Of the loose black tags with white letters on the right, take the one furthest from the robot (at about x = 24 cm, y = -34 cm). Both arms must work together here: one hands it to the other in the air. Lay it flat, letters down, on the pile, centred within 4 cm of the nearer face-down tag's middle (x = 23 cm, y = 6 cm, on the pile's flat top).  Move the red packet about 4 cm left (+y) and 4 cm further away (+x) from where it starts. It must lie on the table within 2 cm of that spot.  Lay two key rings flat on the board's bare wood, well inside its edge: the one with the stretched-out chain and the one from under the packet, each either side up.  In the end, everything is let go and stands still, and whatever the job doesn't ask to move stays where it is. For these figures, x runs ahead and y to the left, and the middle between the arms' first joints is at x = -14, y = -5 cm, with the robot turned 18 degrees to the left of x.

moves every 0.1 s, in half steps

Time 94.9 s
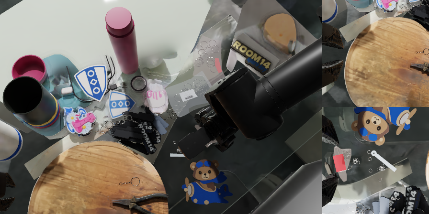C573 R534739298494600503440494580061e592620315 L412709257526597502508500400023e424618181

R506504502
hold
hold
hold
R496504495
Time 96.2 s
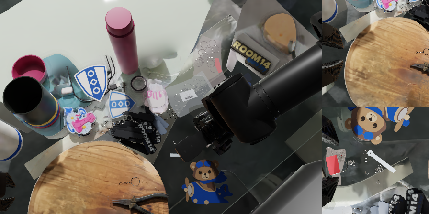C573 R533744297494600504442494581061e590624313 L412709257526597502508500400023e424618181

R499508497
R499508497
R499506497
R498504496
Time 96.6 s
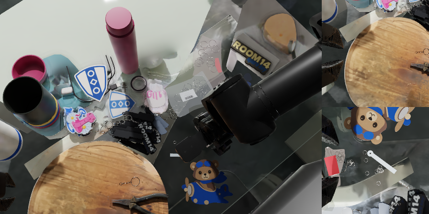C573 R533745297494600504442494581061e590624312 L412709257526597502508500400023e424618181

R497504498
R497504498
R499504497
R500500500
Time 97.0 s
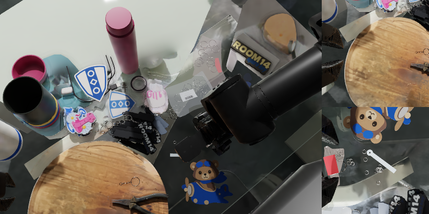C573 R532745297494600504442494581062e590624312 L412709257526597502508500400023e424618181

hold
R500498500
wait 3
R498496499
R499492497
R498494499500500500473
R500498500500500500473
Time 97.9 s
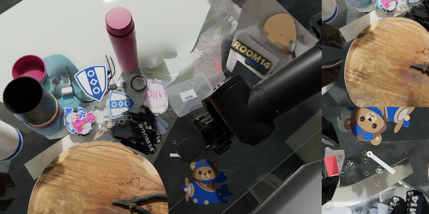C573 R533744297494600503442494581053e590624312 L412709257526597502508500400023e424618181

R499500502500500500479
R499500502500500500488
R499500502500500500488
R499500502500500500488
R500496500
R500490500
R500482500
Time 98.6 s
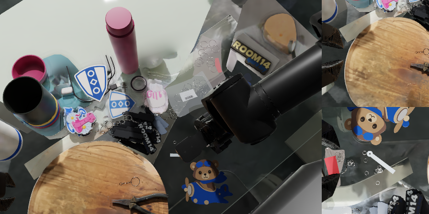C573 R533743297494600503441494581048e590623313 L412709257526597502508500400023e424618181

R500476500
R497482501
R497494501
hold
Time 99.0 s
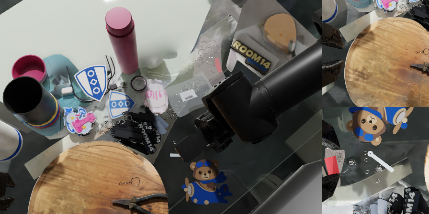C573 R532741297494600503441494581048e591623313 L412709257526597502508500400023e424618181

hold
R484494506498516499490
R468488512497530498490
R452490513498534499490
R453496509497534498490
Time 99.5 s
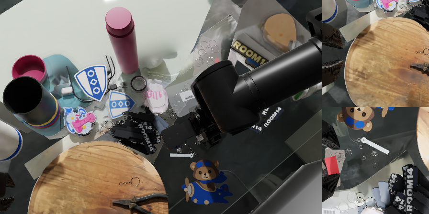C573 R526739300497600503458496591048e587626311 L412709257526597502508500400023e424618181

R453504504494534498490
R453508509497536498490
R458514508495536497490
R457518502494534498490
